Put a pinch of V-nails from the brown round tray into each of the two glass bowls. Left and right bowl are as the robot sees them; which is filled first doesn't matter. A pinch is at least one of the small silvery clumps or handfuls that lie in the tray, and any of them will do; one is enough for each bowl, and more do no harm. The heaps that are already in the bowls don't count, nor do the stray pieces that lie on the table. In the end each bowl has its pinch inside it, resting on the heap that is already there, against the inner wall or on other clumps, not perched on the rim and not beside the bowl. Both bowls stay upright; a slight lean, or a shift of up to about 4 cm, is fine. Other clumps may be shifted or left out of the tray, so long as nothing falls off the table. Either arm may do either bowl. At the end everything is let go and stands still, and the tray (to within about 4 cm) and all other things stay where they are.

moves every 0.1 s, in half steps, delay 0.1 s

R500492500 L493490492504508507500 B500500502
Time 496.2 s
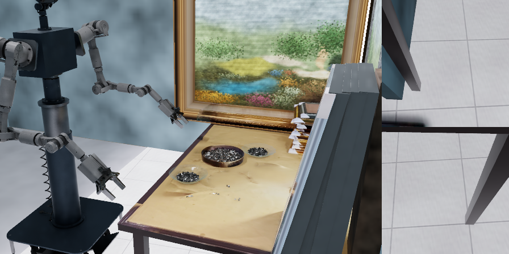C520 R428705611570568479469502405080e299650648 L494703816571566476470498405082e367650860 E500536

R500484500 L483480478510516512500
R502468499 L472452458519530519500
R501454497 L456436440525540532500e624466541
R501448497 L458418433527546533500e656452516
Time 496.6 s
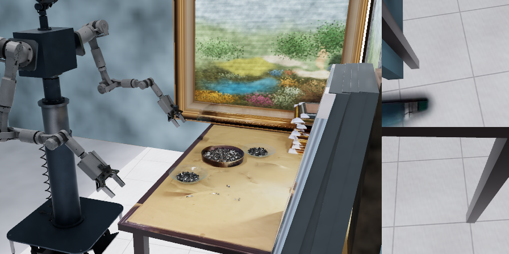C520 R428701611570569480469503405080e300650648 L487699812555579475455502410081e378647864 E500536

R502444499e501496477 L456416432532552534500
R502452499e501496477 L468426437529550533500
R503462495 L475440447526546530500
R501474497 L485458465517532522500
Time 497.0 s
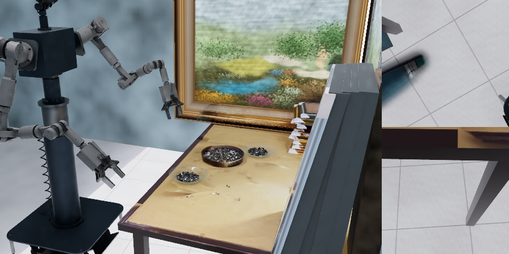C520 R428691612570569480469503405080e301650645 L478684799521596480426503433081e408635860 E500536

R501482497 L492472475510520514500
R500492500 L494488487506512506500
L498496492
L495500497
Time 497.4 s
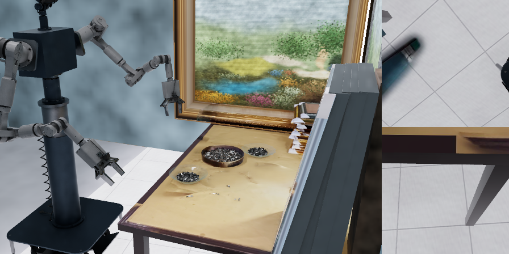C520 R428688611570569479469503405080e301650644 L476679795510598485418500443081e420628852 E500536

L495500497
L495500497
L495500497
L495500497
L496500499
L496500499
L497500499
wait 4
B505500496
B510500492
B515500488
B518501487
B518501486
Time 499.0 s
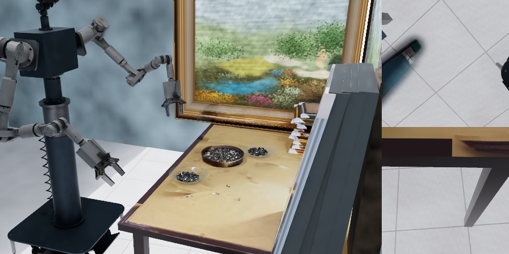C520 R429688609570568479468503405080e302650644 L479679793510598486417500445081e423628850 E500536

B518501485
B518501485
B518501485
B518501485
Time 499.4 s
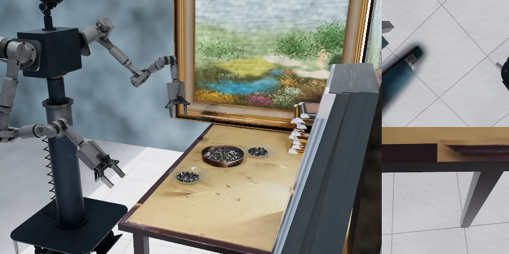C520 R429688605569568477466503406080e303650643 L484679787509598485415500447081e430628846 E500536

B518501486
B518501486
B518501486
B518500485
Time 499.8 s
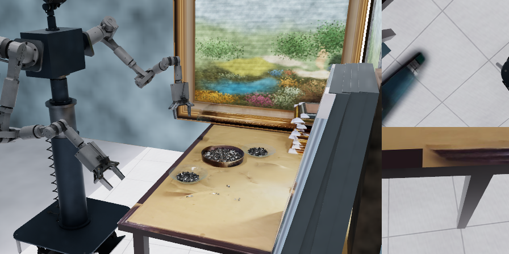C520 R429688600568568475463503407080e305650642 L490679781509598485413500450081e437628841 E500536

B518500485
B518500485
B518500485
B518500485
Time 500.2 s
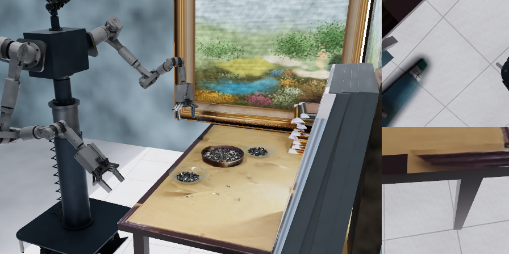C520 R429688595568568472460503408080e306650641 L495679774508598485412500453081e444628836 E500536

B518500485
B518500486
B518500486
B518500485
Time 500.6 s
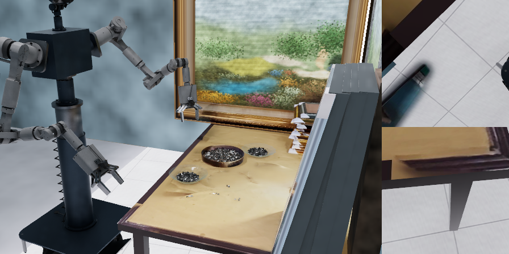C520 R429688591567568471457503410080e307650640 L500679767508598484411500455081e451628831 E500536

B518500485
B518500485
B518500485
B518500485
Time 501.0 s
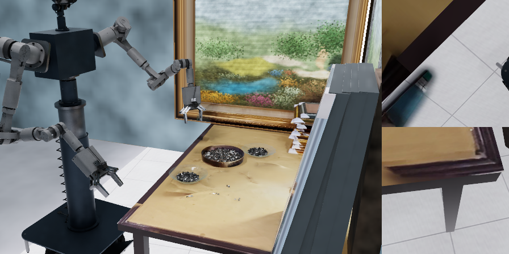C520 R429688586566568469455503411080e308650639 L505679761508598484409500458081e458628826 E500536

B518500485
B518500485
B518500486
B518500486
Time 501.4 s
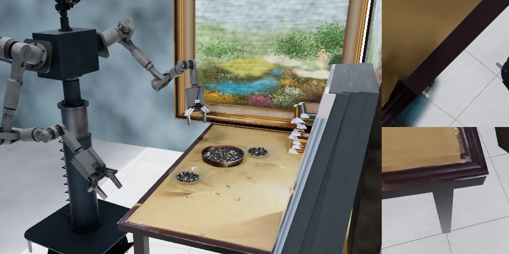C520 R428688582565568467452503412080e310650638 L510679754507598484408500461081e465628820 E500536

B518500486
B518500485
B518500485
B518500485
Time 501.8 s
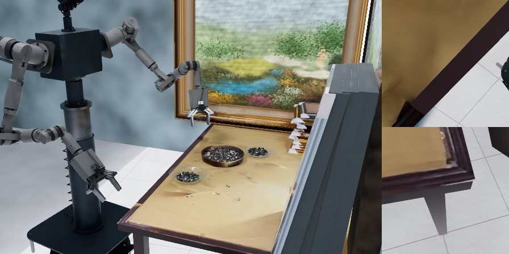C520 R428688577564568465450503414080e311650637 L514679747507598484407500463081e471628815 E500536

B518500485
B518500485
B518500485
B518500486
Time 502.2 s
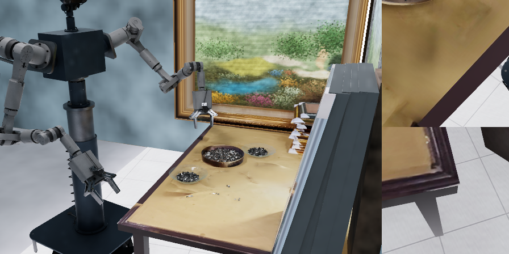C520 R427688573563568463447503415080e312650636 L519679739506598484406500466081e478628809 E500536

B518500486
B518500486
B518500485
B519500485
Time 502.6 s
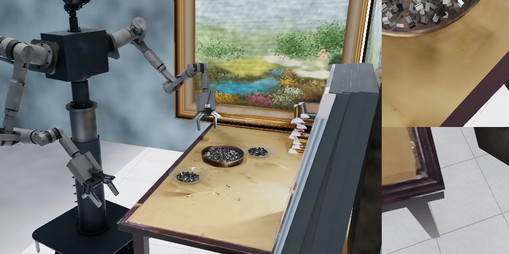C520 R426688568562568461445503417080e313650635 L523679732506598483405500469081e484628803 E500536

B519500485
B519500485
B518500485
B518500485
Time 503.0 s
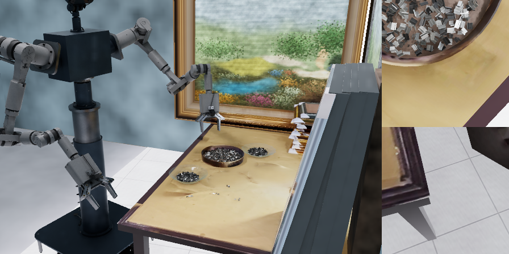C520 R425688563560568459442503419080e314650634 L527679725505598483404500472081e490628796 E500536

B518500485
B518500486
B518501486
B518501486
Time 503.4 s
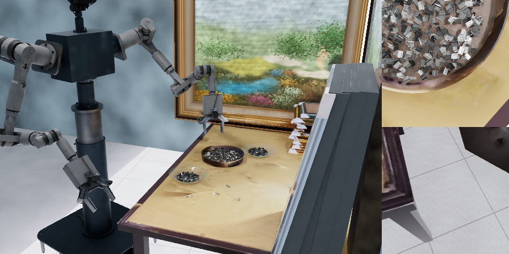C520 R424688559559568457440503420080e315650632 L530679717505598483403500474081e496628790 E500536

B518501485
B518500485
B518500485
B518500485
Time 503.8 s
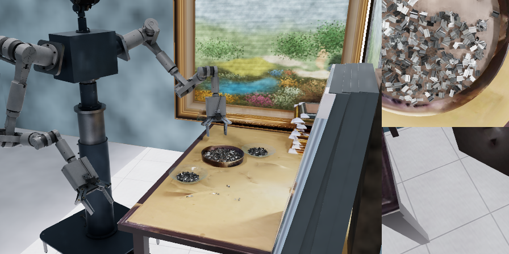C520 R423688555558568456437503422080e316650631 L534679710504598483403500477081e501628783 E500536

B518500485
B518500485
B513500490
B508500494
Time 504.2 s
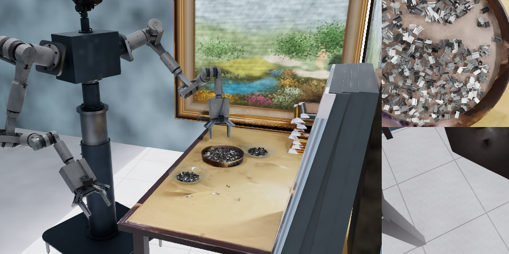C520 R422688550557568454435503424080e317650630 L537679702504598483402500480081e506628777 E500536

hold
hold
hold
hold
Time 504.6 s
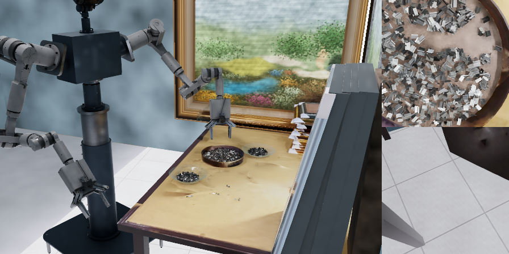C520 R421688549556568454435503424080e317650630 L537679700504598483402500481081e508628774 E500536

hold
L497510500503500500460
L493520501507500502460
L488544505511498504460
L481564506515500503478
L480570507515500503500
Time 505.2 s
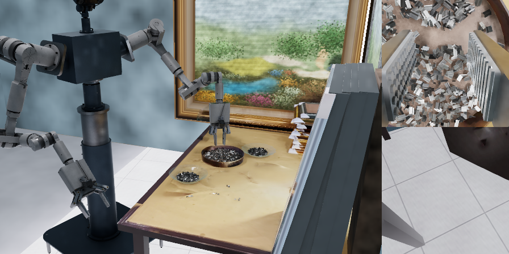C520 R421688549556568454435503424080e317650630 L536686701502599489402500481030e506628772 E500536

L483570504515500503500
L490558503513500502500
L496544501507500502500
L497530500
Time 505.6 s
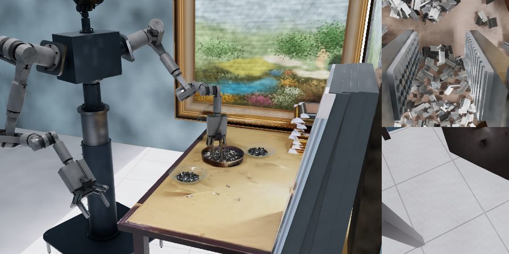C520 R421688549556568454434503424080e317650630 L532700702500600499402500481029e503629768 E500536

L498518501
L498508501
hold
hold
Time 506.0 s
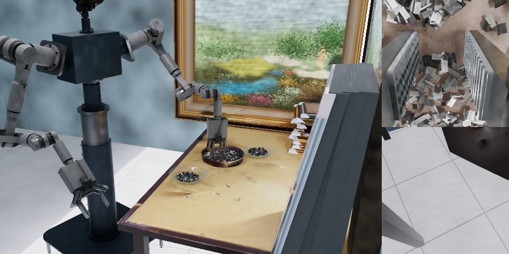C520 R421688549556568454434503424080e317650630 L533703702500600500402500480029e502630767 E500536

hold
L500502500
L500506503
L500508503
L500508500
L500508500
L500506500
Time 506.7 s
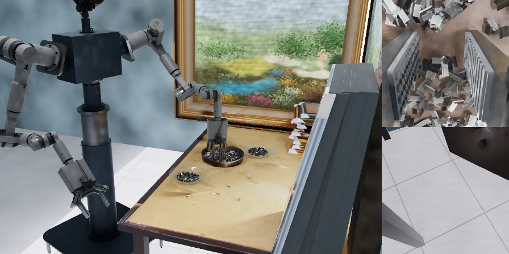C520 R421688549556568454434503424080e317650630 L533704701500600499402500481029e502630767 E500536

L498506501
L500508500
L500508500
L498506501
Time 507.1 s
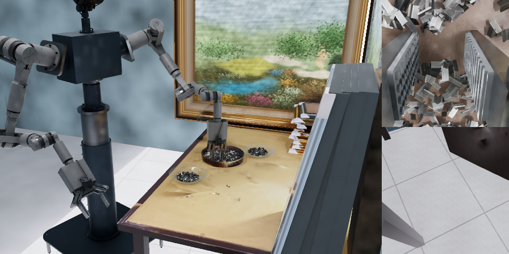C520 R421688549556568454434503424080e317650630 L533706701500600499402500481029e502630767 E500536

L500506500
L500500500
L500500500
L500502500
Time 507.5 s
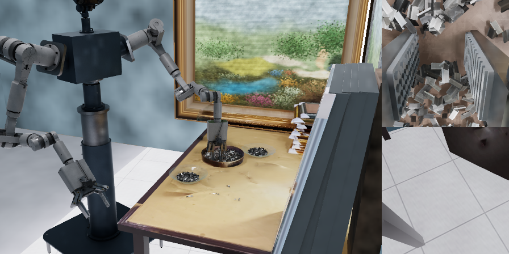C520 R421688549556568454435503424080e317650630 L533706701500600499402500481029e502630767 E500536

L498498501
L498496501
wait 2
L501494504
L502488509
L499492514
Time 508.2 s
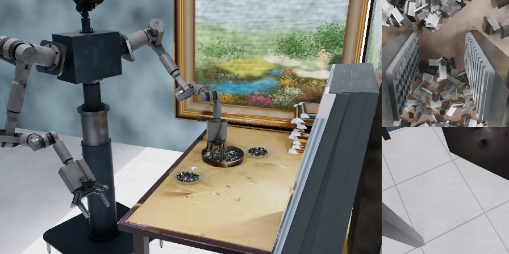C520 R421688549556568454435503424080e317650630 L532706702500600500402500481029e502630768 E500536

L497498521
L498500520
L499502517
L499500511500500500470
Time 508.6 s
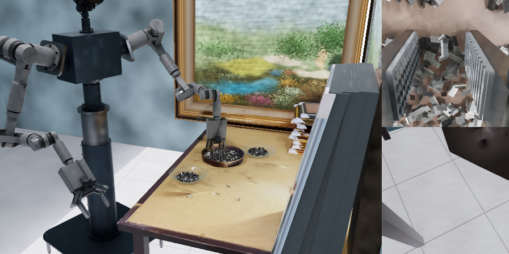C520 R421688549556568454434503424080e317650630 L532705706500600500402500481029e502631771 E500536

L500500503500500500470
L500500500500500500482
L500500500500500500489
L500500500500500500489
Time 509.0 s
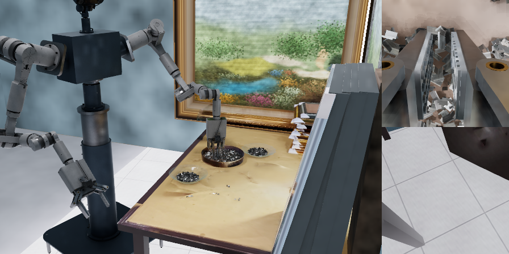C520 R421688549556568454434503424080e317650630 L532705707500600500402500481011e502632773 E500536

L500500500500500500489
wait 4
L500488500500500500507
L500474500
L508450501
L515432503
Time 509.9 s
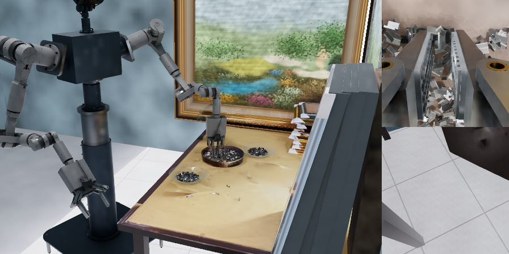C520 R421688549556568454434503424080e317650630 L532701708500600500402500481011e503631773 E500536

L543442508497500497500
L568460515496500495500
L591480527495500491500
L607494533495500488500
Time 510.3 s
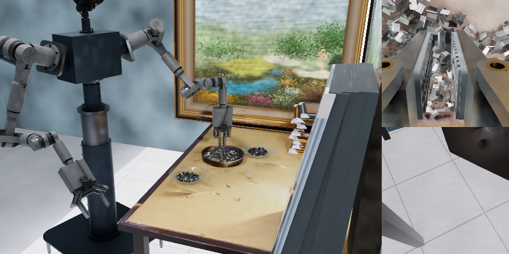C520 R421688549556568454434503425080e317650630 L543691710503600498402502482011e509627775 E500536

L611498535494498487500
L611498535493498485500
L609500536494500487500
L610500537494500487500
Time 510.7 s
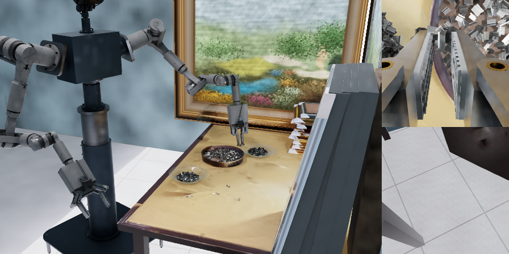C520 R421688549556568454434503425080e317650630 L567690716513599492402511481011e516623781 E500536

L598508532492498488500
L584518528494498490500
L557532520496498493500
L532542512499500496500
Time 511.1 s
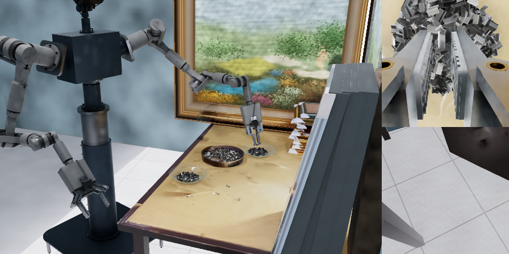C520 R421688549556568454434503425080e317650630 L588692723522597487404519480011e519620786 E500536

L512532505
L501522502
L500510500
hold
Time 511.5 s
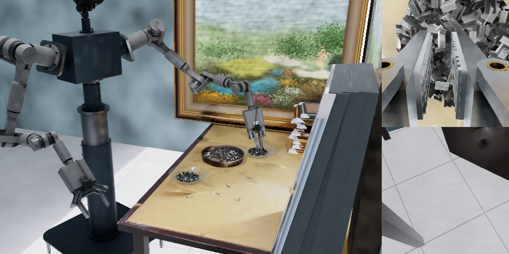C520 R421688549556568454434503425080e317650630 L590698724523596487404520480011e519620785 E500536

hold
hold
L499500498500500500528
L500500500500500500528
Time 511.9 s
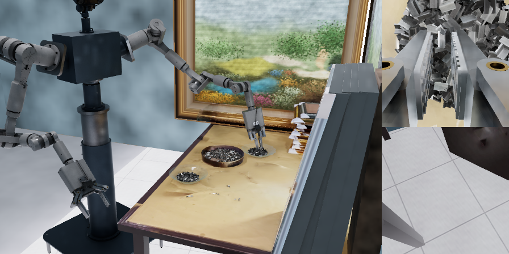C520 R421688549556568454434503425080e317650630 L590698724523596487404520480014e519620785 E500536

L500484500500500500521
L500468500500500500505
L485448495
L467432489
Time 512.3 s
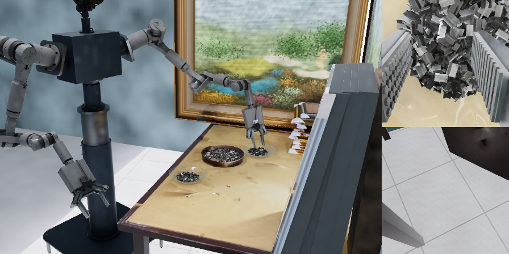C520 R421688549556568454434503425080e317650630 L589695724523597488404520480038e519620786 E500536

L434452478498504501540
L405472468498508504540
L388490464499512508531
L383498461498514510512
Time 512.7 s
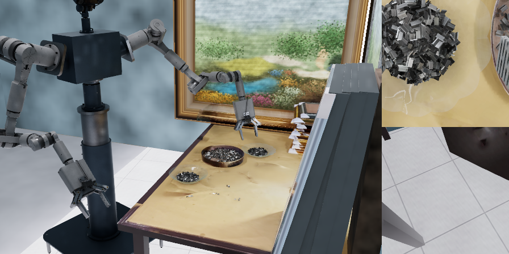C520 R421688549556568454434503425080e317650630 L573684719520597486403518484072e516623788 E500536

L380500460499516511500
L380500460498516513500
L385498461498516513500
L390500463499516511500
